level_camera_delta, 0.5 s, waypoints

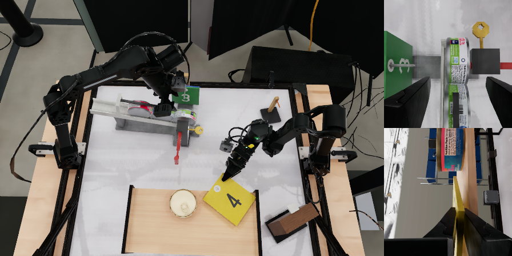R 120 902 215, -60 0 -80, -1 100 2, 5. L -46 831 461, 39 92 -4, -8 0 -100, 50. Camera 1066, 1 92 40, 100 -1 0

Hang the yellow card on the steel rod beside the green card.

R481493522502503503495 L500500500500500500501
